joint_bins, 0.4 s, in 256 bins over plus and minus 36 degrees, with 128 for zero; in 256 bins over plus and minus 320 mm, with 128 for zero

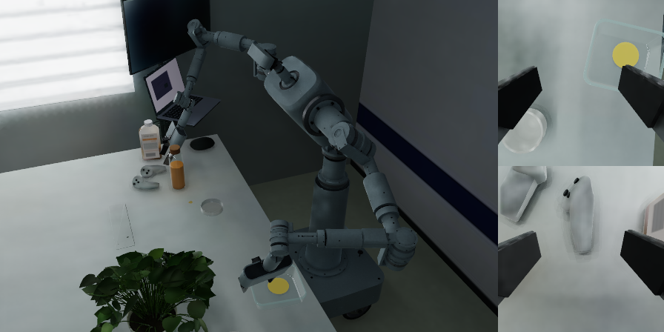R joints 39 37 -35 -103 44 43 77, 643 -475 83, 50 -1 -87, 0 -100 1, 88. L joints 10 20 -45 -98 -99 77 65, 538 516 176, 4 -46 -89, -99 -10 1, 88. Base. Head 0 60. Camera 931 1510 1373, -29 -77 -56, -94 35 0

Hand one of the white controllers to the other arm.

127 129 129 130 127 127 128 179 128 128 128 128 128 128 128 252 128 128 128 128 128
